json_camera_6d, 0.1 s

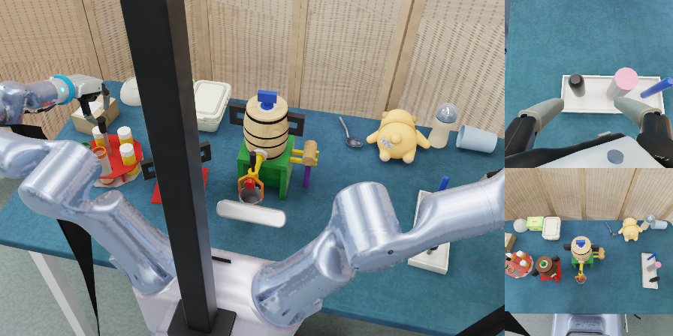R 497 69 1097, -58 42 70, 31 -68 66, 49, tips 3 65 133, 5 135 140, -7 87 84, -25 86 81, -44 91 80. L -403 -143 1315, 21 71 67, 27 -70 66, 50, tips -1 59 137, 1 130 146, 11 83 87, 29 84 82, 48 90 80. Camera 1050, 0 -69 -72
{"right": {"position": [0.497, 0.069, 1.097], "rotation": [-0.752, -0.602, -0.270, 0.307, -0.681, 0.665], "gripper": 0.049, "thumb": [0.003, 0.065, 0.133], "index": [0.005, 0.135, 0.140], "middle": [-0.007, 0.087, 0.084], "ring": [-0.025, 0.086, 0.081], "little": [-0.044, 0.091, 0.080]}, "left": {"position": [-0.403, -0.143, 1.315], "rotation": [-0.941, -0.045, 0.337, 0.270, -0.700, 0.661], "gripper": 0.050, "thumb": [-0.001, 0.059, 0.137], "index": [0.001, 0.130, 0.146], "middle": [0.011, 0.083, 0.087], "ring": [0.029, 0.084, 0.082], "little": [0.048, 0.090, 0.080]}}

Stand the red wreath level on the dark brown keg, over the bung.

{"right": {"position": [0.497, 0.069, 1.097], "rotation": [-0.753, -0.601, -0.269, 0.307, -0.682, 0.664], "gripper": 0.056, "thumb": [0.003, 0.066, 0.133], "index": [0.005, 0.134, 0.140], "middle": [-0.007, 0.087, 0.084], "ring": [-0.025, 0.086, 0.081], "little": [-0.044, 0.091, 0.080]}, "left": {"position": [-0.409, -0.147, 1.316], "rotation": [-0.944, -0.058, 0.325, 0.271, -0.699, 0.662], "gripper": 0.048, "thumb": [-0.001, 0.058, 0.137], "index": [0.001, 0.130, 0.146], "middle": [0.011, 0.083, 0.087], "ring": [0.029, 0.084, 0.082], "little": [0.048, 0.090, 0.080]}}
